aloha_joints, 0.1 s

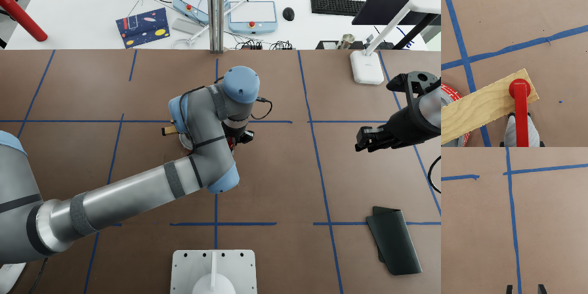R joints 51 -86 128 -101 122 55, 395 -408 231, 0 0 -100, -11 -99 0, 30. L joints -30 -154 -64 -94 -110 -54, 482 -60 74, 0 0 -100, -27 -96 0, 36. Camera 227 -15 696, 35 -1 -94, -1 -100 1
[-0.520, -2.695, -1.125, -1.639, -1.916, -0.934, 0.42, 0.891, -1.495, 2.236, -1.755, 2.138, 0.951, 0.35]

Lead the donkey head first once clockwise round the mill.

[-0.460, -2.537, -1.383, -1.558, -1.874, -0.458, 0.00, 0.891, -1.495, 2.236, -1.755, 2.138, 0.951, 0.35]
